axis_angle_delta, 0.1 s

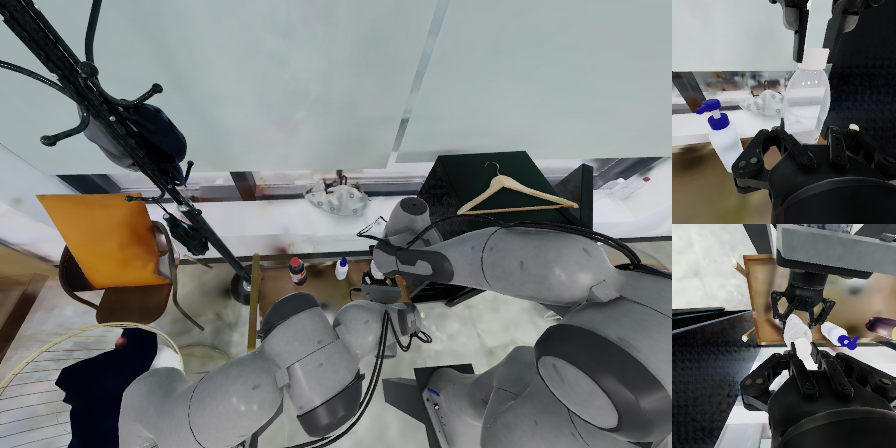R 440 -187 900, 0 2 -100, 0 100 2, 30. L 443 -187 793, 96 -13 -26, -13 -99 0, 60. Camera 98 48 1737, 51 -7 -86, -7 -100 4

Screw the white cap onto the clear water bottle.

right position: 0.0 0.0 -0.7; rotation: -0.03 0.01 -1.00 12.4; gripper: 0.0
left position: -0.1 -0.2 0.0; rotation: -0.07 0.80 -0.59 0.3; gripper: 1.9
